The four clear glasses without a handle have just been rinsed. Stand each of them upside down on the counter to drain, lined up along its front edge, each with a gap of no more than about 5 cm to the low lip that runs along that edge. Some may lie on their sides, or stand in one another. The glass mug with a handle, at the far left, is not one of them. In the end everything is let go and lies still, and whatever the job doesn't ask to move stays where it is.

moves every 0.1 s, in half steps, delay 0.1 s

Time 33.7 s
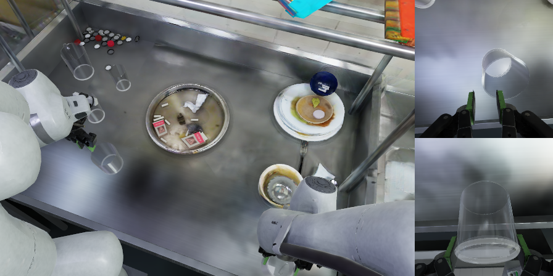C557 R554735292487593467594501467082e568575248 L401713383509599508594494467034e423574291

R493502505 L494500502
R494500506 L494500500
R496498506 L494500500
R499498504 L496500501
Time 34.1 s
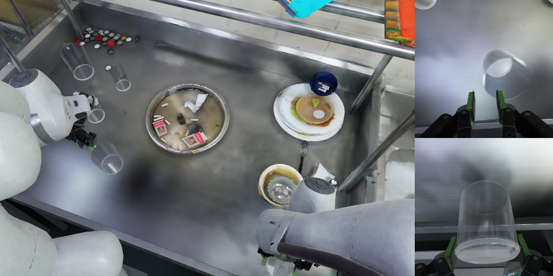C557 R553735292487593467594501467082e567575249 L401713383508599508594495467034e423574291

hold
hold
hold
hold
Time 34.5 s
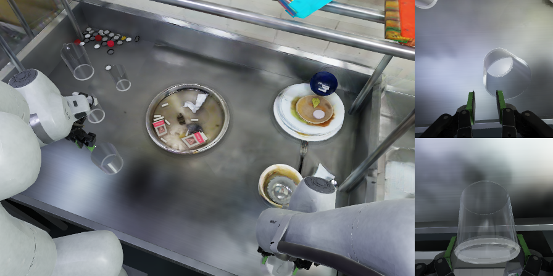C557 R553735293487594467594502467082e567575249 L400713383508599508594495467034e423574291

hold
hold
R499500498500500500514 L501518504
R499500498500500500506 L505534507
